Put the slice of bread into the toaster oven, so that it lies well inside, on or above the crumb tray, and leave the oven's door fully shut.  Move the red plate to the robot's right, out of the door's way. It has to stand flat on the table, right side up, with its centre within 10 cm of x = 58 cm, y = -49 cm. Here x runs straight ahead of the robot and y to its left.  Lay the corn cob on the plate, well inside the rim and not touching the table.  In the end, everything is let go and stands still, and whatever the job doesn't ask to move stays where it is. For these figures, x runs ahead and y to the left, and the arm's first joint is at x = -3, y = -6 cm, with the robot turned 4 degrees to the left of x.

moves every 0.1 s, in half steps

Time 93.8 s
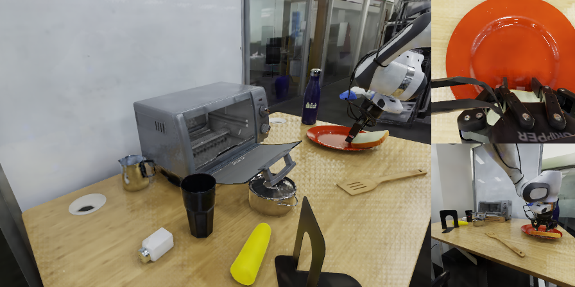C524 R632599472476594525568498573050e639482354

R505482476501498508500
R494470487501498508500
R492446492498504516500
R494428492494512522500
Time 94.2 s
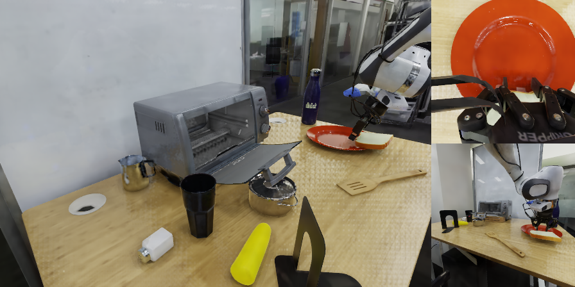C524 R633595471475593525569499573050e641478351

R511424474481530543500
R528426458472546557500
R544434446466556569500
R549438442464560574500
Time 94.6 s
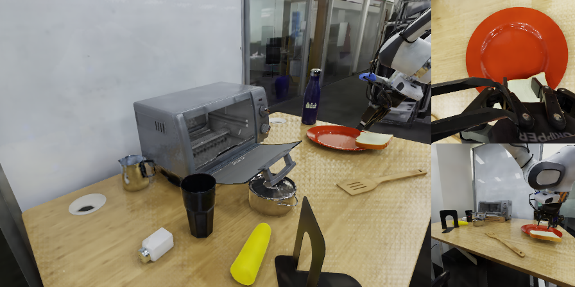C524 R639585466459589522581524553050e647474348

R548448440463562577500
R544454440463564577500
R548464438463564577500
R552472439465564576500
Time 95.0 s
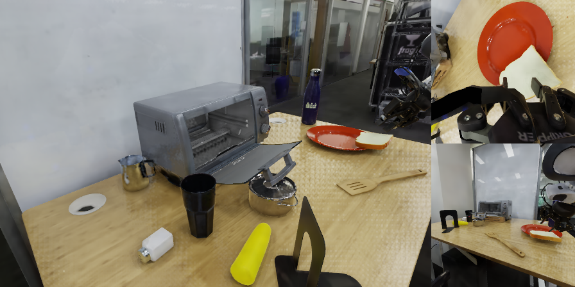C524 R649581456438575523578560517050e656471344

R550484444468562572500
R548494449471560569500
R522516469477548558500
R500536489484538548500
